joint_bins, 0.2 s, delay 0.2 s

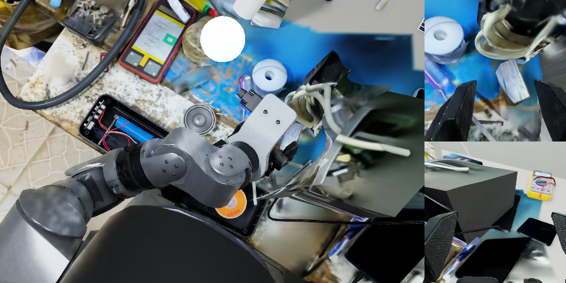R joints 21 -20 -69 -38 29 41 72, 170 -281 200, 90 35 -26, 37 -93 3, 82. L joints -26 12 -34 -28 -79 54 75, 261 -20 76, 66 -27 -70, -23 -96 15, 51. Camera 102 9 734, 15 8 -99, 48 -88 0

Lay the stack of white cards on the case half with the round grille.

128 128 128 128 128 128 128 255 128 126 119 148 149 113 106 156
